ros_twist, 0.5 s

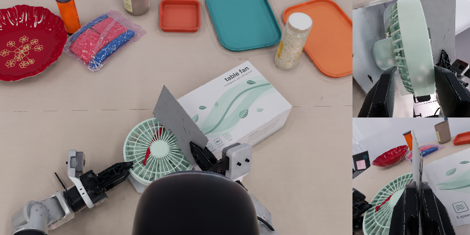R 302 -10 128, 81 59 -1, 55 -76 -36, 3. L 282 121 59, 57 -82 6, -22 -8 97, 39. Camera -60 14 815, 52 2 -85, 5 -100 1

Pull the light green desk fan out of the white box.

right_twist: {linear: {x: 0.000, y: 0.000, z: 0.000}, angular: {x: 0.00, y: 0.00, z: 0.00}}
right_gripper: {position: 0.000}
left_twist: {linear: {x: -0.001, y: 0.000, z: -0.002}, angular: {x: 0.00, y: 0.02, z: 0.01}}
left_gripper: {position: 0.000}
